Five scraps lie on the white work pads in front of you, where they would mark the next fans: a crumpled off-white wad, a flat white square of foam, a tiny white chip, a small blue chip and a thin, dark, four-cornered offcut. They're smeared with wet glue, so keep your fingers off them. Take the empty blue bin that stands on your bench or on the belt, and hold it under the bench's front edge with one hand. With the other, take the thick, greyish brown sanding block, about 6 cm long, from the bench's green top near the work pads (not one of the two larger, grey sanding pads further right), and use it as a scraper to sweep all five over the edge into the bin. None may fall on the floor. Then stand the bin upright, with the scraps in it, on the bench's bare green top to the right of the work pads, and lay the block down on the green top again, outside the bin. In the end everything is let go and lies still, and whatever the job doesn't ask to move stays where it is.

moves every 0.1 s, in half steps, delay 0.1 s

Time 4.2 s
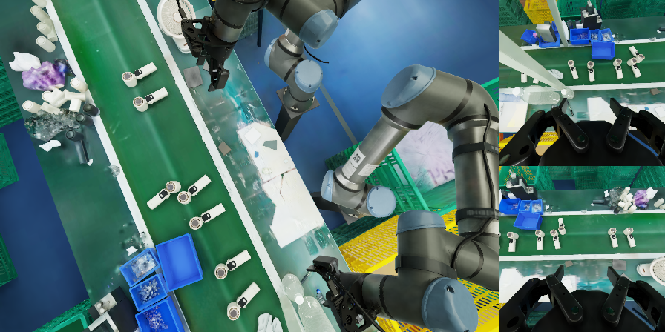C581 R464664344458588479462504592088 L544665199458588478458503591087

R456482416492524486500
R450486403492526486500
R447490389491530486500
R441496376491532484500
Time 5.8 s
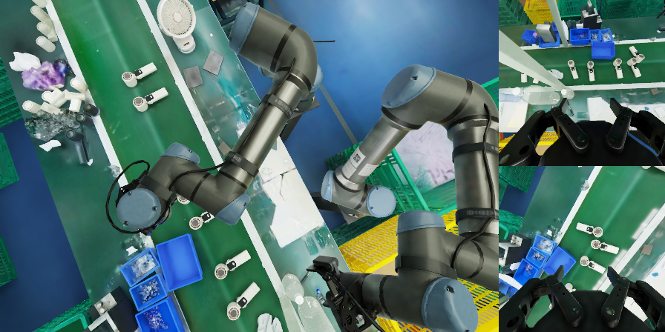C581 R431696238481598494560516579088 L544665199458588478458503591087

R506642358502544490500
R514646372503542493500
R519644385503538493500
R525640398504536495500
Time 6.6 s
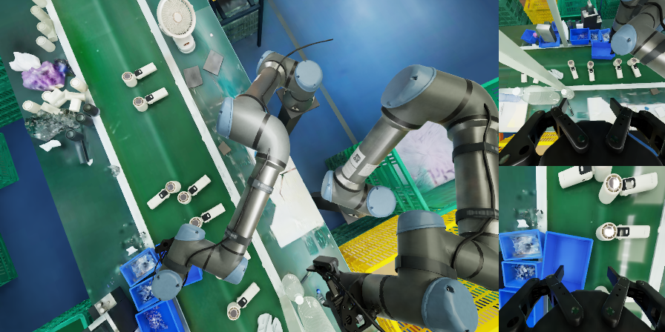C581 R438745200489599505590508544088 L544665199458588478458503591087

R522576461503518499500
R517558474503514499500
R510534485500508500500
R505516493
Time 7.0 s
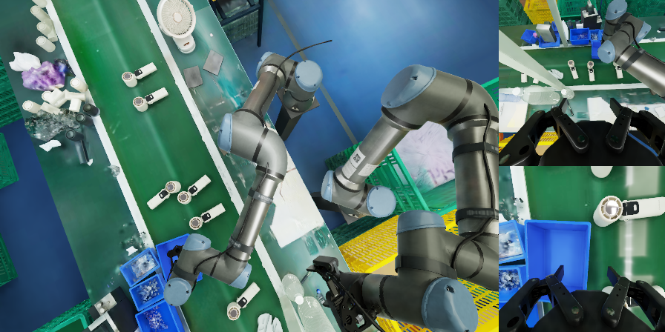C581 R441755195490599508593507536088 L544665199458588478458503591087

R501504496
hold
hold
hold
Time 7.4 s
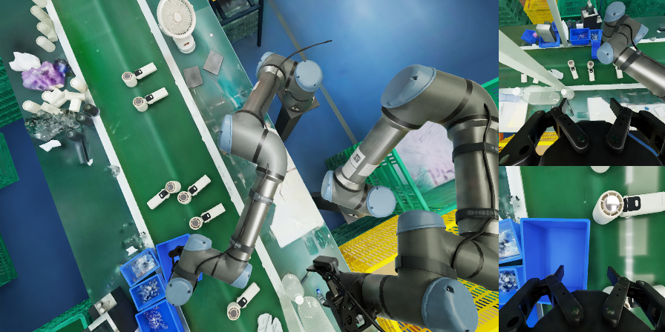C581 R441756195490599507593507535088 L544665199458588478458503591087

hold
R499512502500500500465
R498524506500500500465
R498532506500500500460
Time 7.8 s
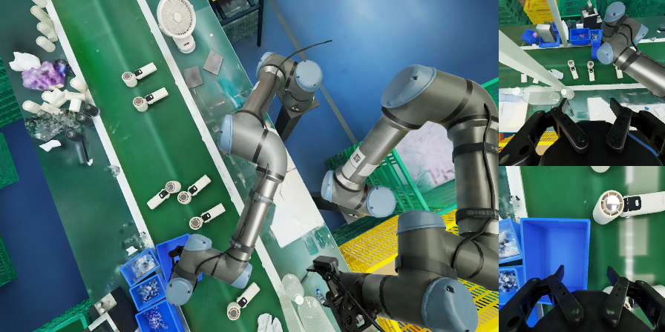C581 R441757195490599507593507535079 L544665199458588478458503591087

R499526504500500500464
R498520499500500500470
R499522502500500500480
R499518502500500500464
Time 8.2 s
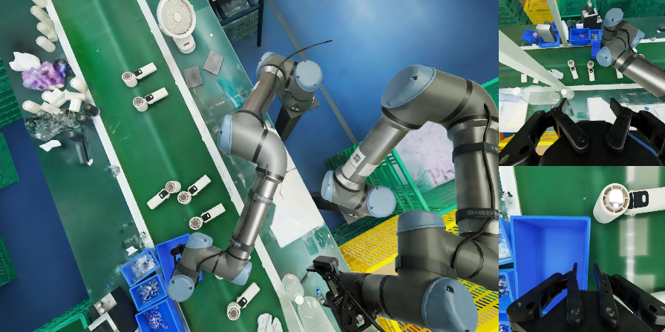C581 R441763195490599507593507535027 L544665199458588478458503591087

R499508502500500500473
R498496499500500500473
R498496499500500500484
hold
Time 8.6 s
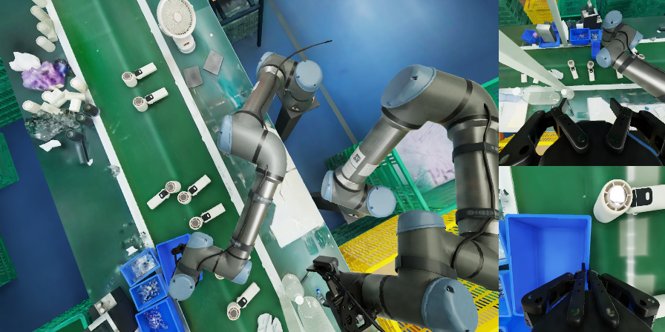C581 R441764195490599507593507535004 L544665199458588478458503591087

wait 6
R502488501
R502478501
R504466501
R506460502
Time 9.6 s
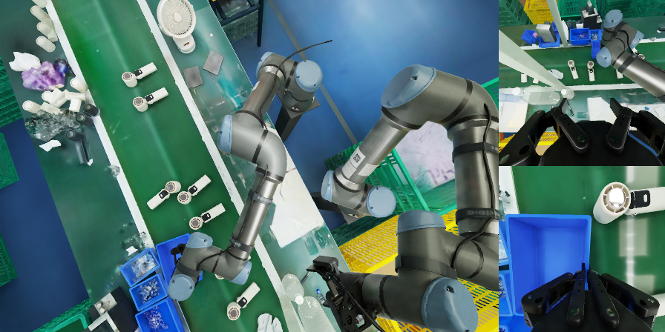C581 R441762195490599508593507535004 L544665199458588478458503591087

R507460503
R507462503
R507464503
R506468502
